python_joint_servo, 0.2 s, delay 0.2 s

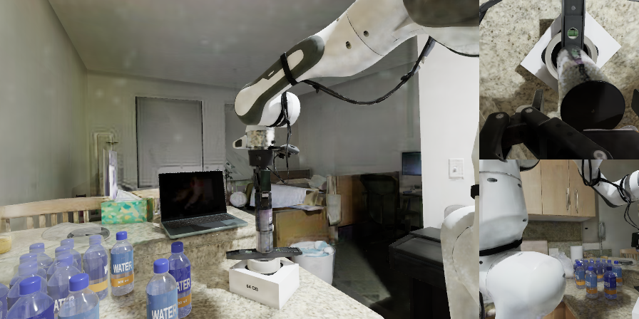R joints 14 -11 -29 -120 -4 111 -62, 484 -142 254, -1 1 -100, -76 65 1, 88. Camera 34 399 386, 71 -71 1, -71 -71 -3
arm.servo_j([0.247, -0.189, -0.504, -2.100, -0.076, 1.930, -1.074])
arm.gripper.move(0.088)

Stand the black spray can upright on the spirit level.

arm.servo_j([0.252, -0.218, -0.496, -1.945, -0.089, 1.757, -1.068])
arm.gripper.move(0.087)
